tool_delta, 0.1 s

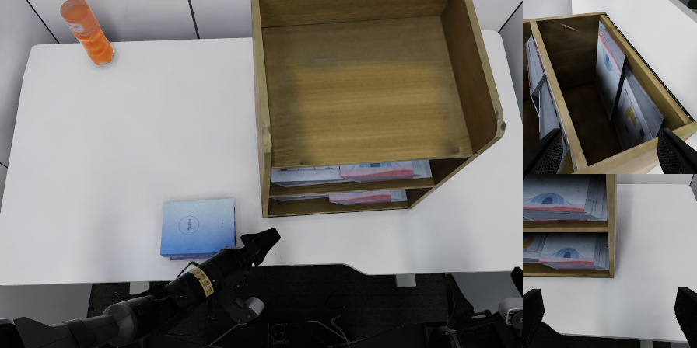R 329 698 66, -9 50 86, 100 2 10, 99. L -9 807 141, 72 42 55, -42 90 -14, 69. Camera 957, -2 95 32, 100 2 0

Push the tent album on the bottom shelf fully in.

done
